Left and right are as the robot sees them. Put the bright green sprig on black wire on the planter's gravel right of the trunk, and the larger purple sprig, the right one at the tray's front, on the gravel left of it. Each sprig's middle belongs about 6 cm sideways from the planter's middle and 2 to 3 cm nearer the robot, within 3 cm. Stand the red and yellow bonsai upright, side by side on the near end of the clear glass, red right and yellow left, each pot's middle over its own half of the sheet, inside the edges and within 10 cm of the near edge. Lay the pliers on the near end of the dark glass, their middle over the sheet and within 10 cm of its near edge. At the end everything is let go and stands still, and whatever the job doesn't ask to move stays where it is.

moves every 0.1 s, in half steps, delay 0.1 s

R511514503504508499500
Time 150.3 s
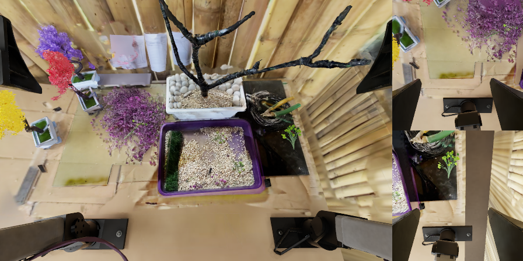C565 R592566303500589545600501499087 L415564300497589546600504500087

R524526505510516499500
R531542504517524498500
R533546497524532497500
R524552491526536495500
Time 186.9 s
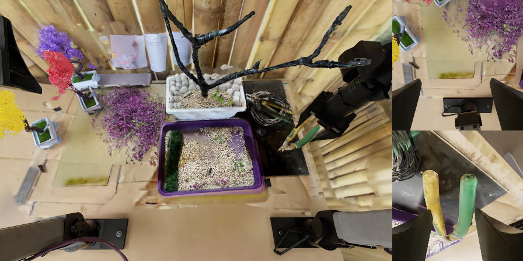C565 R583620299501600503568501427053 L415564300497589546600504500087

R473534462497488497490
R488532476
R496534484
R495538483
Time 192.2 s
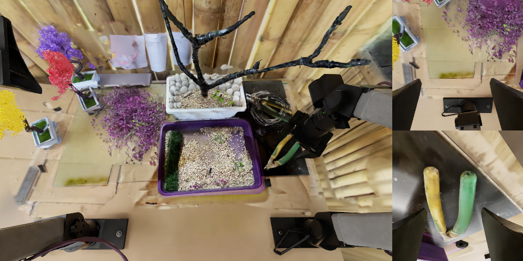C565 R579636294503600503572500431069 L415564300497589546600504500087

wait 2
R501476501
R501450501
R502412496504496504500
R504382499514492506500
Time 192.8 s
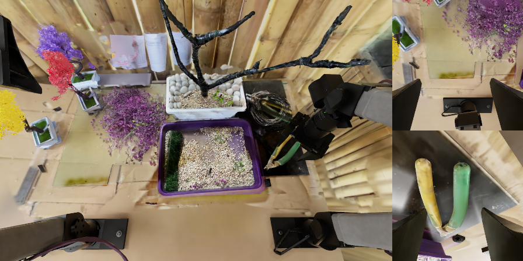C565 R579633291503600498572496431069 L415564300497589546600504500087

R494404481522478512495
R483442461525466515495
R480474458515470513500
R468498445507462513500
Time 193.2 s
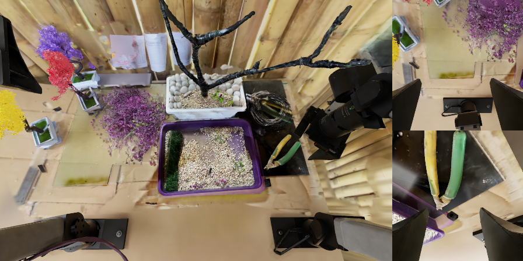C565 R578620287500600507578504438065 L415564300497589546600504500087

R457510442505456511500
R442508442508448512495
R436502453510446510495
R435496465508446509495
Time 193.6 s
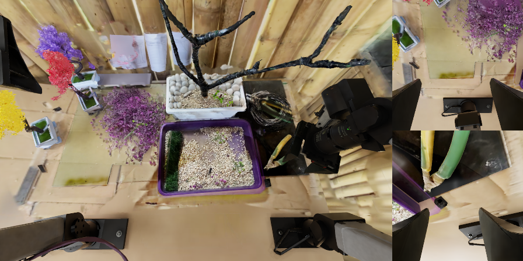C565 R571622276495599509591508460061 L415564300497589546600504500087

R434494471505446506500
R434490479503448506500
R434486485501448504500
R431480494500450503500
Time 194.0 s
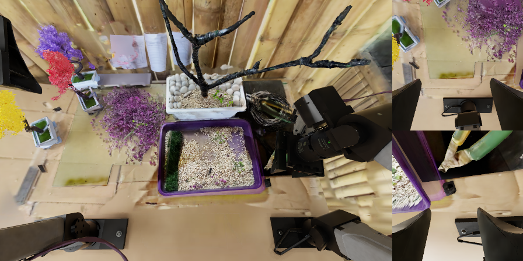C565 R560622272492599507599509489059 L415564300497589546600504500087

R428472502501450501500
R426470506501450501494
R426470506503450500494
R423472506501450499494
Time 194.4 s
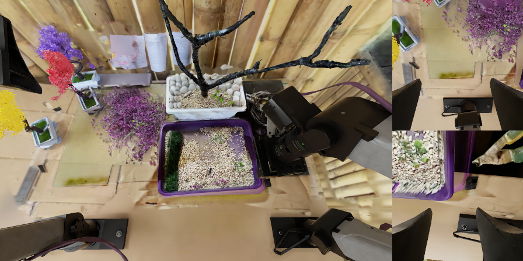C565 R548619271491600503598508516053 L415564300497589546600504500087

R422472505501448499500
R422476505503448497500
R422478507504448496500
R422484507506448495495
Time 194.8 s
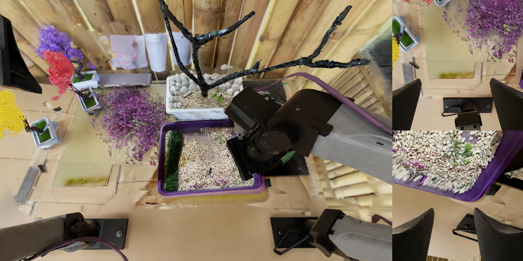C565 R536617271492600501591507540051 L415564300497589546600504500087

R420488509507448496495
R425502507507450496495
R430510508507454496500
R454508507504468496500
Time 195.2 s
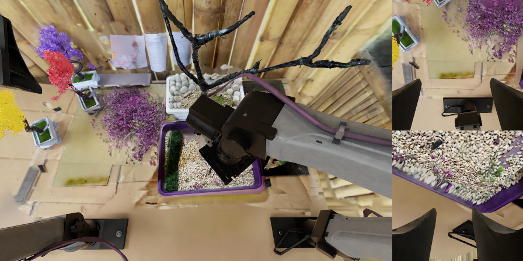C565 R523618270496600500578503563045 L415564300497589546600504500087

R469516510506478500500
R474520513506484503500
R478526512504486502500
R489524505501490499500
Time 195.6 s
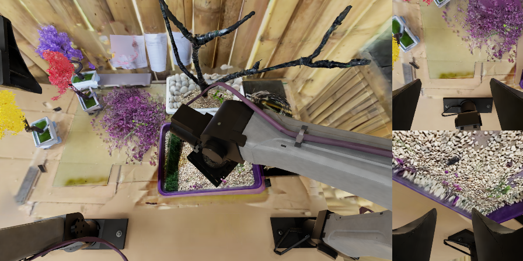C565 R517622271496600502570501571044 L415564300497589546600504500087

R497522503500492497500
R503522500500494497500
R506524500
R506524500
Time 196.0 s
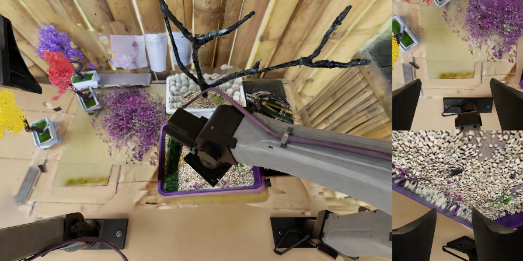C565 R516625271496600502569501573044 L415564300497589546600504500087

R506520500
R506520500
R506520500
R506516500
